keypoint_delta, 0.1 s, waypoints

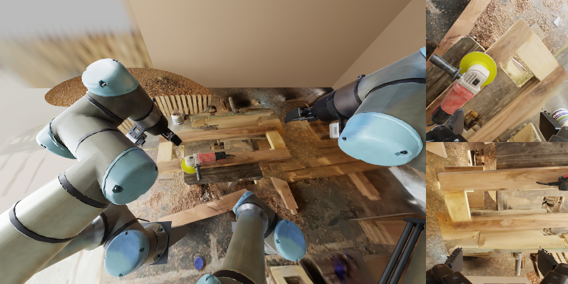R 330 333 324, -2 88 48, -100 2 -7, 88. L -169 428 297, 7 97 24, -80 -9 59, 88. Camera 768, 2 84 54, 100 -3 0

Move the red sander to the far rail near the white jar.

L560538520518505499482503461
